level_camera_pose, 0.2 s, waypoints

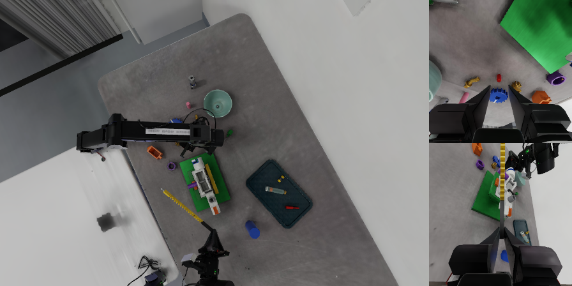R -3 813 -242, 11 57 81, 64 -66 38, 8. L -101 883 123, -23 96 14, -52 0 -85, 34. Camera 936, 0 99 11, 100 0 0
R499703189511557581564434538008 L475721281477596514448500415034

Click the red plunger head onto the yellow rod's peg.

R499703189511557581564434538000 L474725281477596513449500414035
